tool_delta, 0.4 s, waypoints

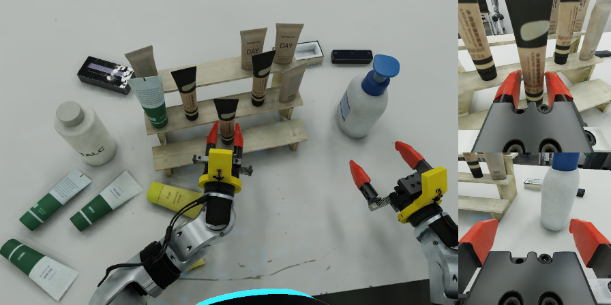R 253 550 243, -38 18 91, 92 1 39, 87. L -4 540 293, 9 3 100, 100 1 -9, 28. Camera 639, 0 91 41, 100 0 0

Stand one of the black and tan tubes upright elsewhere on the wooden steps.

R500500500 L500503499499501500489
